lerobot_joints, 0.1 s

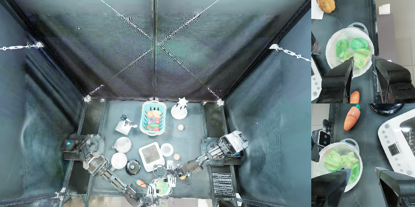R joints 27 1 31 -15 27 39, -181 -76 108, -14 49 -86, 99 3 -14, 38. L joints -37 37 -24 30 58 -47, -285 -54 104, 13 -53 -84, -99 1 -17, 30. Camera -209 -13 1248, 44 0 -90, 3 -100 1
{"right_j1.pos": 26.5, "right_j2.pos": 1.2, "right_j3.pos": 30.6, "right_j4.pos": -14.5, "right_j5.pos": 27.4, "right_j6.pos": 39.4, "right_grip.pos": 59, "left_j1.pos": -37.1, "left_j2.pos": 37.5, "left_j3.pos": -23.7, "left_j4.pos": 30.2, "left_j5.pos": 57.8, "left_j6.pos": -46.8, "left_grip.pos": 47}

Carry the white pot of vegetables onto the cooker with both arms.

{"right_j1.pos": 27.2, "right_j2.pos": 2.4, "right_j3.pos": 29.3, "right_j4.pos": -15.4, "right_j5.pos": 27.1, "right_j6.pos": 40.4, "right_grip.pos": 59, "left_j1.pos": -37.3, "left_j2.pos": 39.9, "left_j3.pos": -28.4, "left_j4.pos": 31.8, "left_j5.pos": 58.7, "left_j6.pos": -49.2, "left_grip.pos": 46}
